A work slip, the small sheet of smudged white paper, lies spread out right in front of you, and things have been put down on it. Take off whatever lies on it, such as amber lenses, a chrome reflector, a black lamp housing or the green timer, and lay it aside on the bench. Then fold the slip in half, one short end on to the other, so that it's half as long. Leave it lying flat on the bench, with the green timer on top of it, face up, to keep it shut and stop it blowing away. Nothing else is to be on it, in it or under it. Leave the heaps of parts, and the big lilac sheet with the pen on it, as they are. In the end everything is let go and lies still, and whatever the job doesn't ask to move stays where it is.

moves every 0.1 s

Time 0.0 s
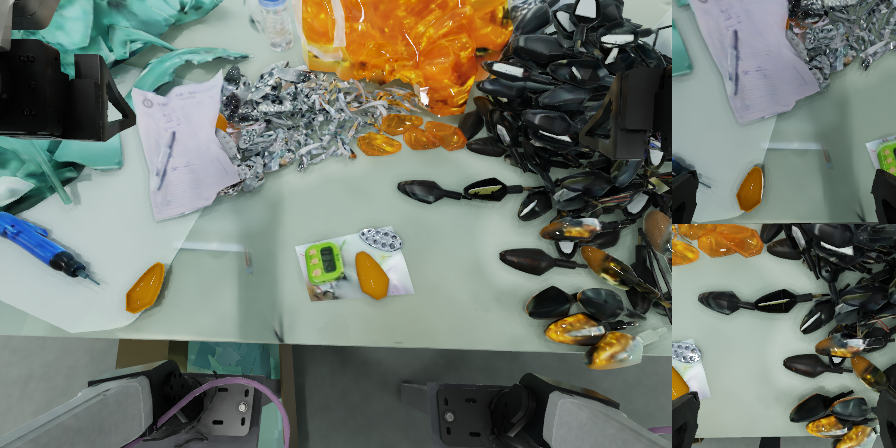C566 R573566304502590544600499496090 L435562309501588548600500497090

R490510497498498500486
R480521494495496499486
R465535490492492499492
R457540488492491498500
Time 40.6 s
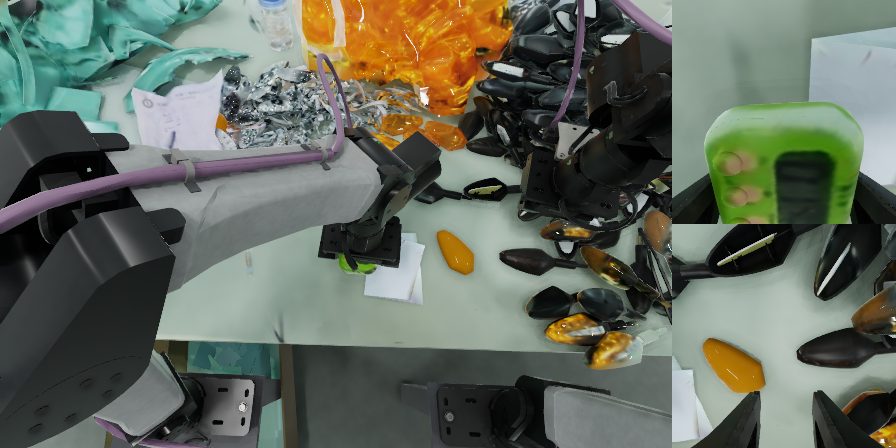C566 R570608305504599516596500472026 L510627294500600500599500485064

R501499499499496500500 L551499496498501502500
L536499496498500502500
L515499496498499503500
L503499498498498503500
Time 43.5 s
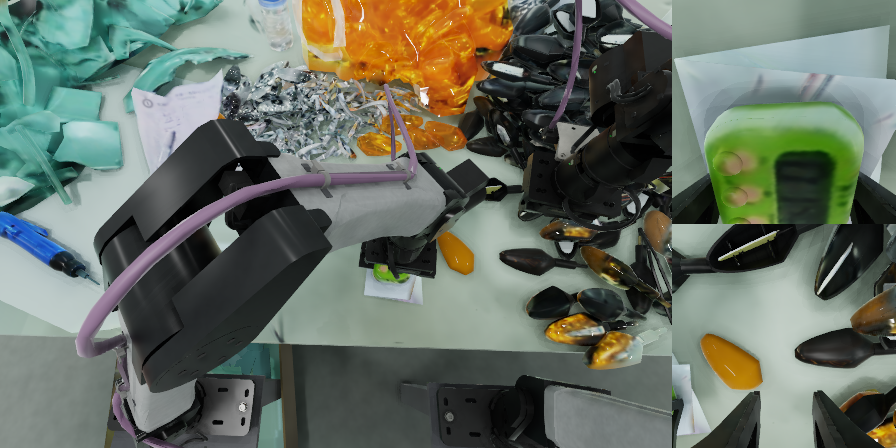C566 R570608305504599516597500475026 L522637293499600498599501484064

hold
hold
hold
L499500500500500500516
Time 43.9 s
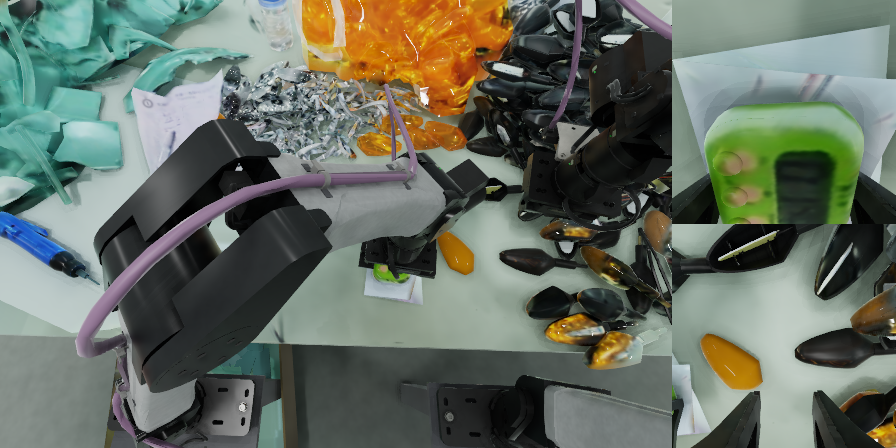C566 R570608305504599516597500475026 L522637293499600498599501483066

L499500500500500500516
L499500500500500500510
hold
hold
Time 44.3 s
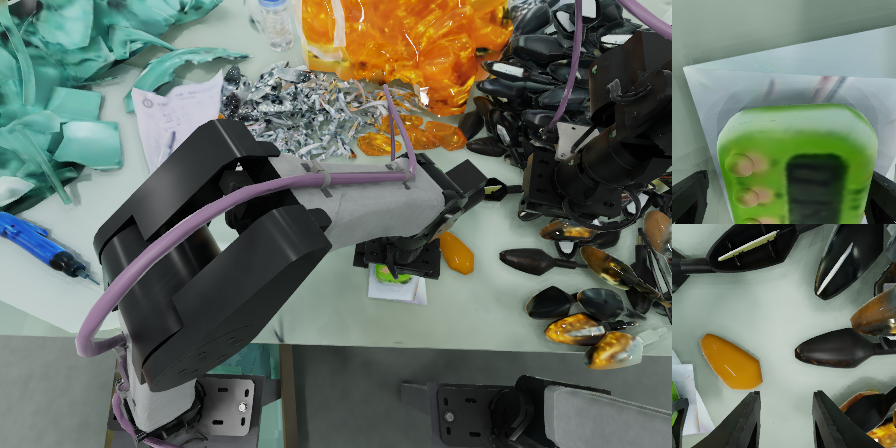C566 R570608305504599516597500475026 L522637293498600498599501483079

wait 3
L500483500
L501467500
L490448500503501499500
L481430501506502498500
L456434500507503497500
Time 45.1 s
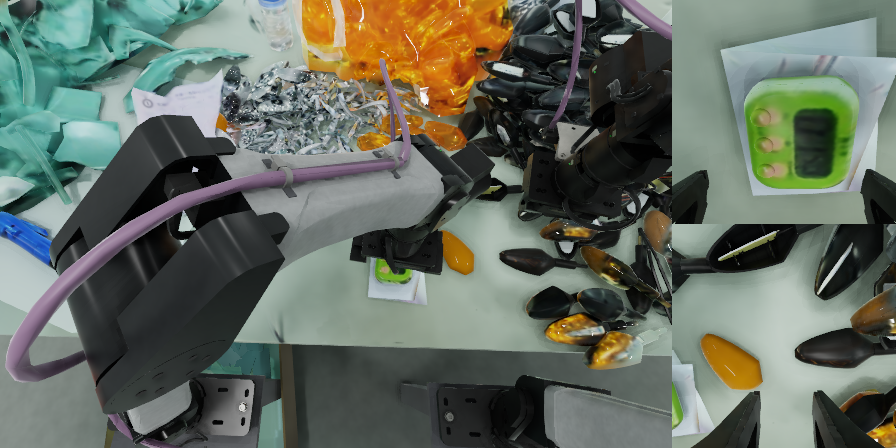C566 R570608305504599516597500475026 L520626293500600500598500482079

L433449500508503499500
L417469497506503502500
L417477498506504502500
L423476500508506501500
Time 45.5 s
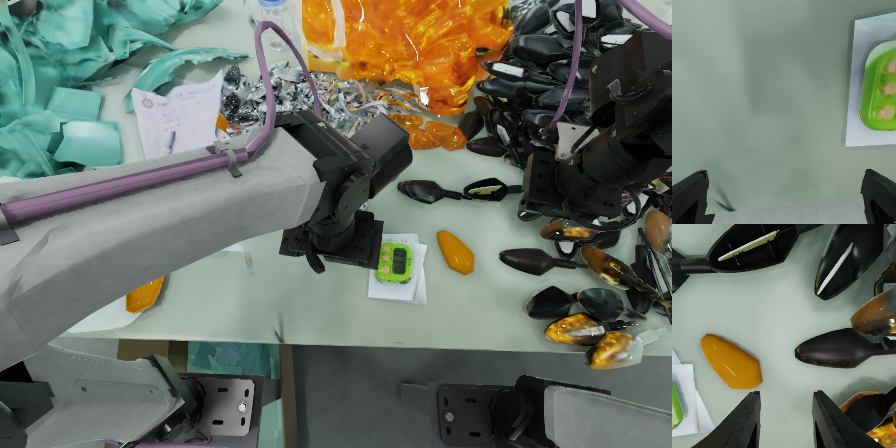C566 R570608305504599516597500475026 L494616292501600505599500483079

L425474501509507500500
L427474500509508500500
L428477499508509500500
L443482497505509501500
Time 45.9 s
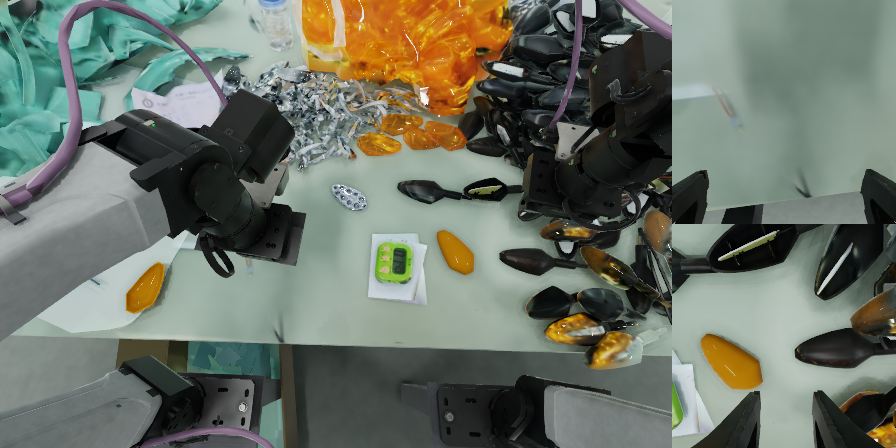C566 R570608305504599516597500475026 L469609293503599514599499483079

L458487496503510501500
L481492495501510501500
L493496495501508500500
L500496496501505500500
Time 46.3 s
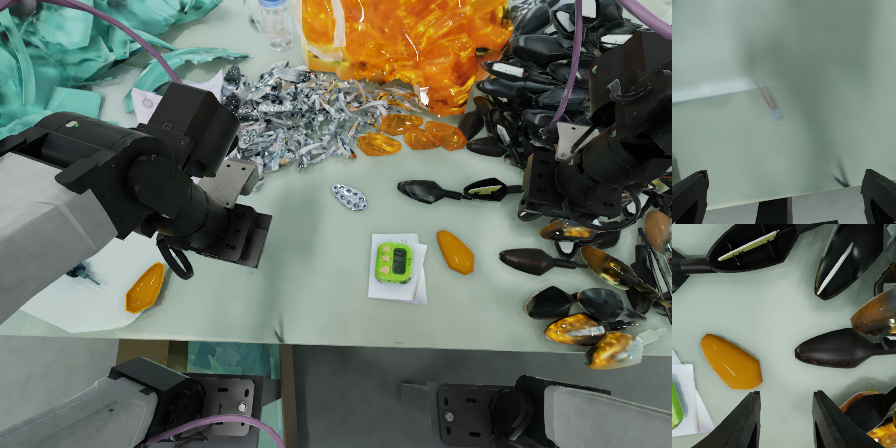C566 R570608305504599516597500475026 L461607292502599514597501477079

L501495498502503499500
L501495499
L501495499
L501496499
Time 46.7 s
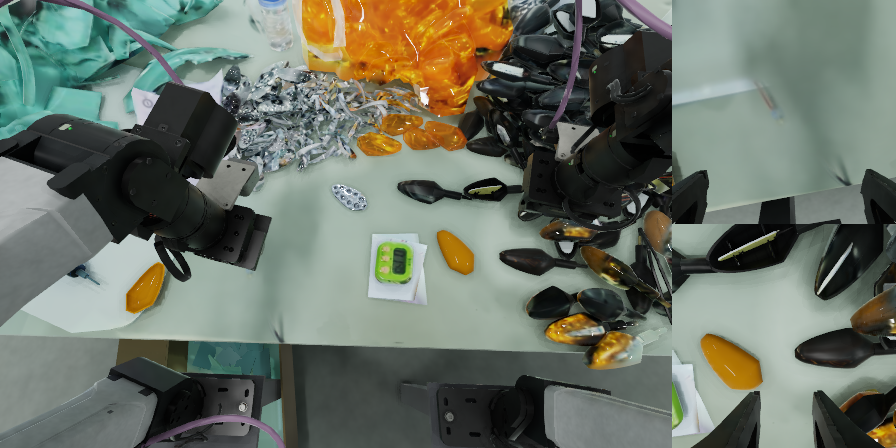C566 R570608305504599516597500475026 L462606292503599516597501475079

L501498499
hold
hold
hold
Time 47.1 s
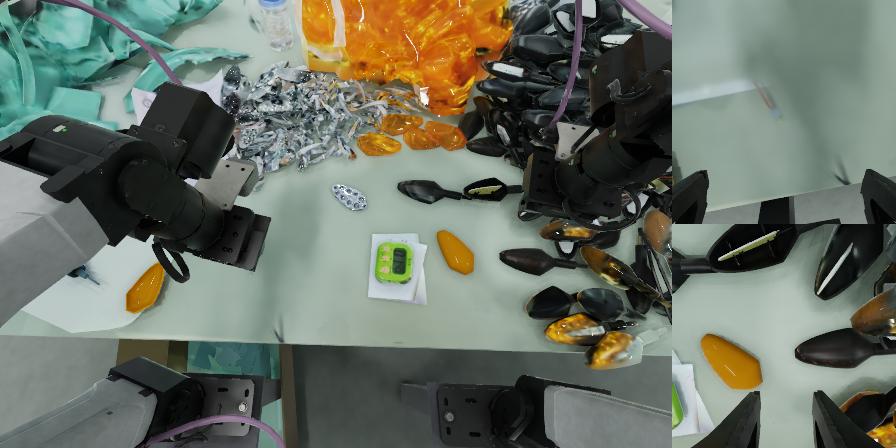C566 R570608305504599516597500475026 L462606292503599516597501475079

hold
hold
hold
hold
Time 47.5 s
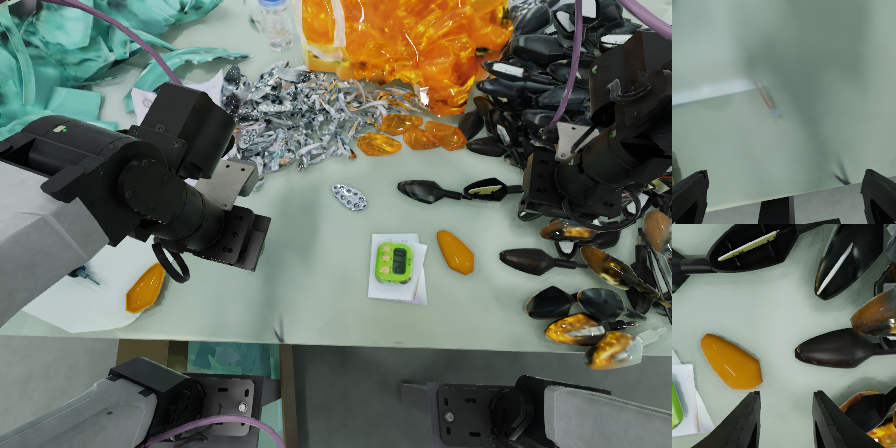C566 R570608305504599516597500475026 L462606292503599516597501475079

hold
hold
hold
hold
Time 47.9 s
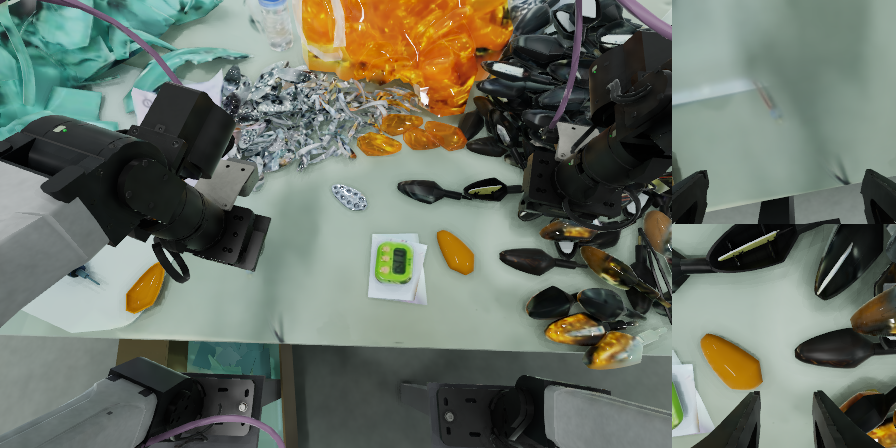C566 R570608305504599516597500475026 L462606292503599516597501475079

done
